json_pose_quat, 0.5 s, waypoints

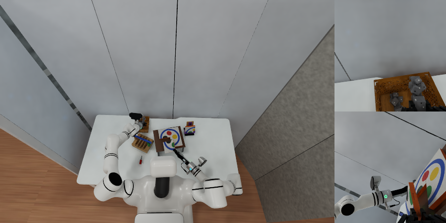R 324 -60 161, 70 72 0, 31 -30 -90, 11. L 589 211 76, 64 -7 -76, -12 -99 -1, 20. Camera -158 -34 1384, 55 3 -83, 4 -100 -1
{"right": {"position": [0.324, -0.060, 0.161], "rotation": [0.582, -0.696, 0.117, -0.404], "gripper": 0.011}, "left": {"position": [0.589, 0.211, 0.076], "rotation": [0.015, 0.938, -0.058, 0.342], "gripper": 0.020}}

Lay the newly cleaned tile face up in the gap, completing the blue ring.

{"right": {"position": [0.324, -0.046, 0.148], "rotation": [0.659, -0.662, 0.256, -0.251], "gripper": 0.000}, "left": {"position": [0.585, 0.207, 0.049], "rotation": [0.021, 0.938, -0.053, 0.341], "gripper": 0.033}}
